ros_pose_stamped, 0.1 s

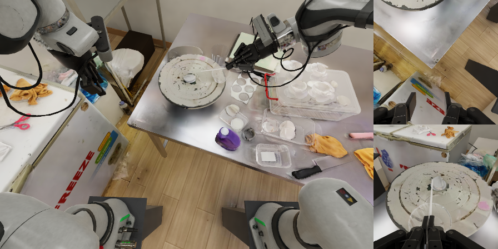R 574 -145 191, -13 81 -57, 99 16 0, 5. L 388 294 290, 2 1 -100, -93 -36 -2, 47. Camera 74 9 701, 42 2 -91, 3 -100 -1
right_pose: {position: {x: 0.5741, y: -0.1451, z: 0.1906}, orientation: {x: -0.574, y: -0.675, z: -0.301, w: 0.352}}
right_gripper: {position: 0.0050}
left_pose: {position: {x: 0.3882, y: 0.2941, z: 0.2901}, orientation: {x: -0.824, y: 0.567, z: -0.004, w: 0.008}}
left_gripper: {position: 0.0467}

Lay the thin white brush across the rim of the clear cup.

right_pose: {position: {x: 0.5723, y: -0.1449, z: 0.1844}, orientation: {x: -0.574, y: -0.676, z: -0.300, w: 0.351}}
right_gripper: {position: 0.0003}
left_pose: {position: {x: 0.3881, y: 0.2943, z: 0.2901}, orientation: {x: -0.823, y: 0.567, z: -0.005, w: 0.008}}
left_gripper: {position: 0.0462}
